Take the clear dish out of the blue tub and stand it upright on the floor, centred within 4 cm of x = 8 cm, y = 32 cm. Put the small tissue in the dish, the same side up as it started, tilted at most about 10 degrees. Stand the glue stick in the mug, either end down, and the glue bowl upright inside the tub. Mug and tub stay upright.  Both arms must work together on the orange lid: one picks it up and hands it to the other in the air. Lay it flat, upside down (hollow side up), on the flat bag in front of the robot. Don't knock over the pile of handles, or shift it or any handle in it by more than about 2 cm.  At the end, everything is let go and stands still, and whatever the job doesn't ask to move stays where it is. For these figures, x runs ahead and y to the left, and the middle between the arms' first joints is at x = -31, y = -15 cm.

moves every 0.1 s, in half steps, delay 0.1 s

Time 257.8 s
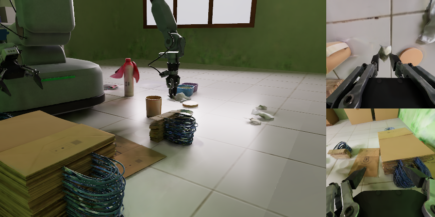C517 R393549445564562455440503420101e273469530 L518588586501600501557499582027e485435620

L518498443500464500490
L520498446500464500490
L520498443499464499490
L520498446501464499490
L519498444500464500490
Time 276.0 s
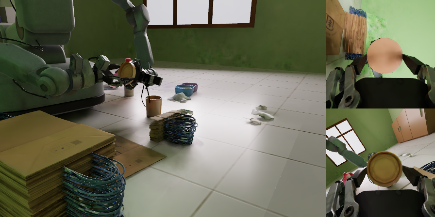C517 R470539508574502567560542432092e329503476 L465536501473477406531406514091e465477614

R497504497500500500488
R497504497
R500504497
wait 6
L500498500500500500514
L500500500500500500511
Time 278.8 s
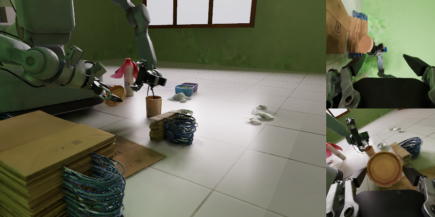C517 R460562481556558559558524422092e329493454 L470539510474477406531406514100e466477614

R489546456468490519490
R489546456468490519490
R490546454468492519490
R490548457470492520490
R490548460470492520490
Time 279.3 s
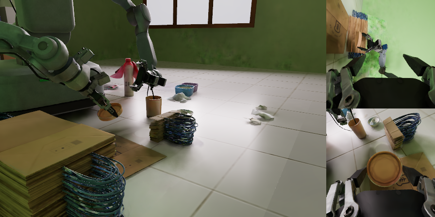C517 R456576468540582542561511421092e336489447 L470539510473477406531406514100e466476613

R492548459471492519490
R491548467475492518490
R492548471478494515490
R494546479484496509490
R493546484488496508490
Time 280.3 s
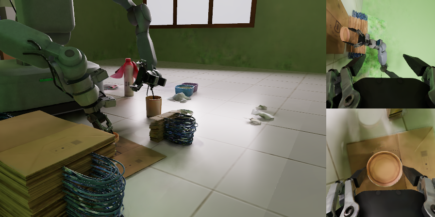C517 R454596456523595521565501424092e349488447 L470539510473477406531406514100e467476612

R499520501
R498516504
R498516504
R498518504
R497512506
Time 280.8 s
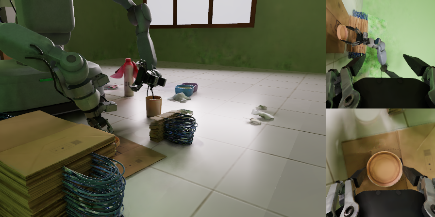C517 R454601456522595520565501424092e351489448 L470539510473477406531406514100e468476612

R497512506
R498514504
R498514504
R498508504
R498504504
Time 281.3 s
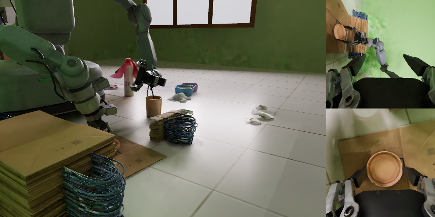C517 R454603456522595520565501424092e352489449 L470539510473477406531406514100e468475612

R500502506
R500502506
R500502506
R500502506
R498502504
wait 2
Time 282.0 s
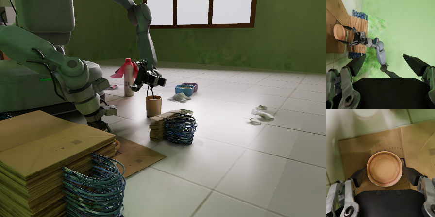C517 R453603456522595521565501424092e353489450 L470539510473477406531406514100e468475612

hold
R500500500500500500514
R500500500500500500510
R500500500500500500508
hold
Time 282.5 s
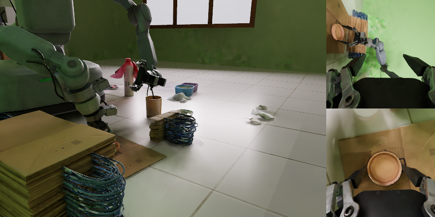C517 R453603456522595521565501424098e352489449 L470539510473477406531406514100e468475612

hold
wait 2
R500480500
R500458500
R501434499
R504418499
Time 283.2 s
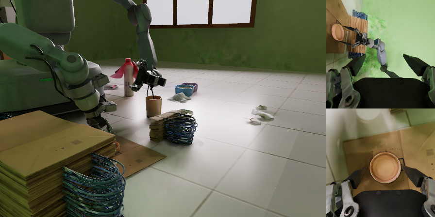C517 R453597457521596520565502424100e350488447 L470539510473477406531406514100e468475612

R507428499
R506446500
R503474500
R501490499
hold
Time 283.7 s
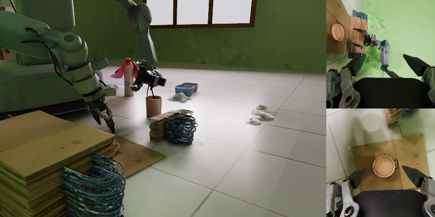C517 R454586457522595520565501424100e347485443 L470539510473477406531406514100e468475612

hold
R497498497
R497498497
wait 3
L499472501
L499444501
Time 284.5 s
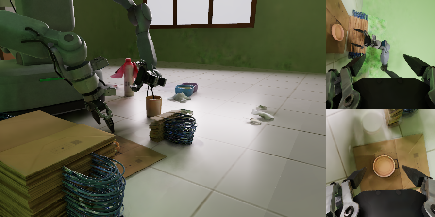C517 R453586457522595521565501424100e346485443 L470537510473478406531406514100e469472614

L497412500
L492392497
L490406495
L487430495
L489466497
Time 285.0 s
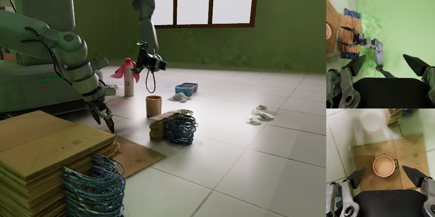C517 R453586457522595521565501424100e346485443 L471516510473478406531406514100e474458623

L494490500
L496500498
hold
hold
hold
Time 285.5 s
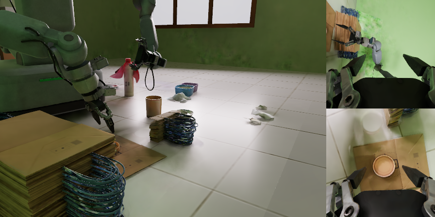C517 R453586457522595521565501424100e346485443 L470515510473477406531406514100e474456624

hold
hold
hold
hold
hold
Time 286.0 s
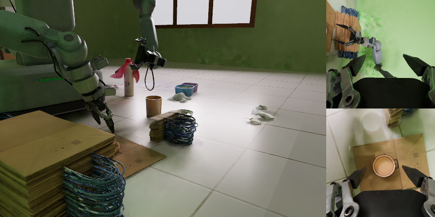C517 R453586457522595521565501424100e346485443 L470515510473477406531406514100e474456624

hold
hold
hold
hold
hold
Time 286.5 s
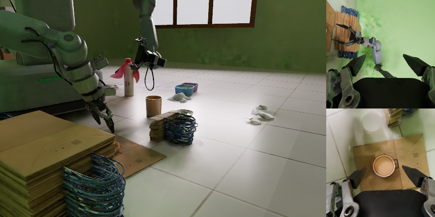C517 R453586457522595521565501424100e346485443 L470515510473477406531406514100e474456624

done
